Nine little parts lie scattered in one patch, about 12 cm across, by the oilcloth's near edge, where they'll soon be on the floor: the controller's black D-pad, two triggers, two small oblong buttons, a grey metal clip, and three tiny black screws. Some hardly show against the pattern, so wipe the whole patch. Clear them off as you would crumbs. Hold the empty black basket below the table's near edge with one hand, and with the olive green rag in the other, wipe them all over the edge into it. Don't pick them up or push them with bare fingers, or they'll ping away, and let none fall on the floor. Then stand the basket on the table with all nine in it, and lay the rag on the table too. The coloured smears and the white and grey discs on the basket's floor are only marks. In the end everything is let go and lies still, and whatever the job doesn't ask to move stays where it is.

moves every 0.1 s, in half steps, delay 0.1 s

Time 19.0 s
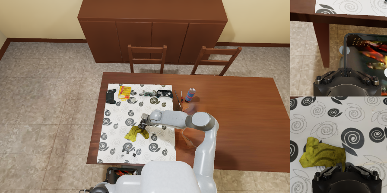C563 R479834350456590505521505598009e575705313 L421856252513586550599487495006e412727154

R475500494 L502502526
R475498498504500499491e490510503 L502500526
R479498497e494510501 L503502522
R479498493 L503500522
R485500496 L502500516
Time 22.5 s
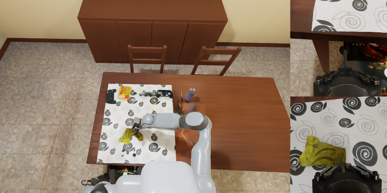C563 R466834344457590506513500599009e568707315 L422857265514586550599488494006e406736161

R498500470
R499502468e514508498
R502500469e516508498
R500500474500498502492
R500500474
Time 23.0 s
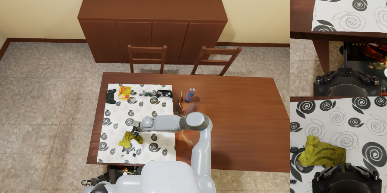C563 R465834337457590505510499599009e569707315 L422857265514586550599488494006e406736161

R500500472
R501500467
R501500465
R500502472
R500502470
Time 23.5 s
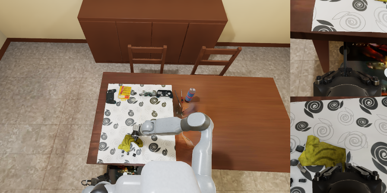C563 R465834331457590505510499600009e570708314 L422857265514586550599488494006e406736161

R500500470
R501500465
R499500468
R500500472
R500500470
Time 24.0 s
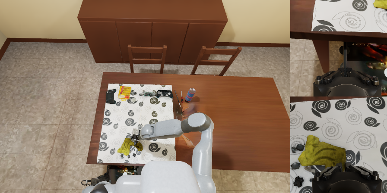C563 R465834324457590505510499600009e571709314 L422857265514586550599488494006e406736161

R502500469
R501502465e496496501
R499500468e494496501
R500500472
R500500470
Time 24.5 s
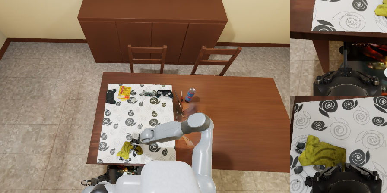C563 R464834317457590505510499599009e571709314 L422857265514586550599488494006e406736161

R499502468
R499502464
R499500464
R497500468
R497500468
